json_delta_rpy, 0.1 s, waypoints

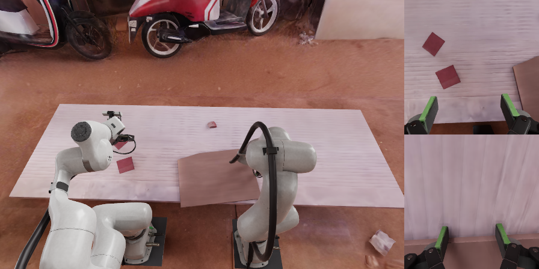R 390 -370 8, 0 -2 -100, -99 -14 0, 72. L 349 365 392, 48 0 -88, 1 -100 1, 91. Camera -195 -36 1254, 56 1 -83, 3 -100 0

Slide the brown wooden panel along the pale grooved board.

{"right": {"position": {"x": -19.4, "y": 38.2, "z": 8.1}, "rotation": {"roll": 0.0, "pitch": -0.3, "yaw": 1.6}}, "left": {"position": {"x": 0.0, "y": 0.0, "z": 0.1}}}
